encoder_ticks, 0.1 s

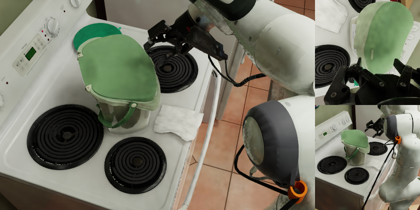R joints 7 0 -14 -114 47 110 -26, 582 82 222, 14 67 -73, -3 74 67, 89. Camera -76 288 911, 56 -18 -81, -29 -96 2
2124,2043,1890,748,2578,3305,1754,89

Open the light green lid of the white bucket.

2118,2077,1879,787,2609,3269,1731,89
